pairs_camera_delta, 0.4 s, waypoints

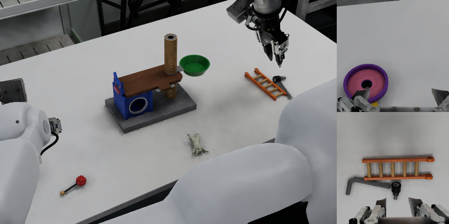R 272 -131 1249, 27 59 76, -53 -57 63, 31. L -298 43 1059, -20 3 98, 96 -20 20, 88. Camera 807, 0 -75 -66

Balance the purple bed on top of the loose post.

R: position x=-1 y=+2 z=-1 rotation rx=-0.2 ry=-0.2 rz=-0.3 grip=-1 | L: position x=-49 y=+39 z=-1 rotation rx=-2.5 ry=-3.0 rz=-2.6 grip=-1
